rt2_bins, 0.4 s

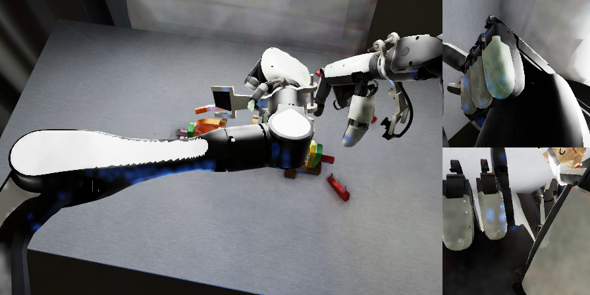R 503 -158 134, -61 48 -63, -79 -39 47, 89, tips 35 133 69, 38 18 82, 24 77 -1, 40 74 -13, 55 71 -26. L 510 -23 147, 5 -4 -100, 100 -7 5, 3, tips 22 -85 79, 23 -59 83, 15 -74 14, 32 -73 3, 49 -72 -7. Camera 152 16 750, 40 6 -92, 14 -99 0

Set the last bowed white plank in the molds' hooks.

0 130 124 129 116 122 134 6 128 128 128 128 128 128 128 128 128 128 128 128 128 128 128 127 125 118 129 127 127 255 128 128 128 128 128 128 128 128 128 128 128 128 128 128 128
